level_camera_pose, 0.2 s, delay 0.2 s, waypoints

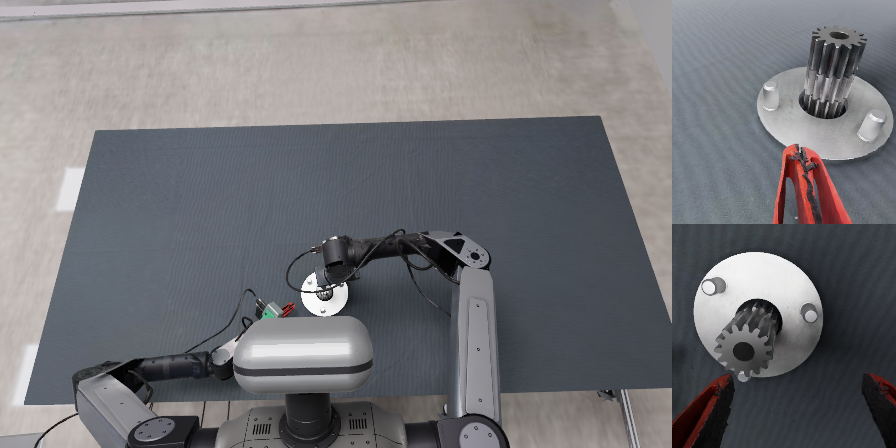R -10 1080 301, -2 100 6, 98 1 20, 65. L -139 1154 246, 65 35 67, 72 -1 -70, 0. Camera 1205, -1 92 40, 100 1 0
R498770325498600506598501520065 L465788311565535567572499430000

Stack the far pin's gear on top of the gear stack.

R499769325498600506598501520066 L465788311565534568572500431000
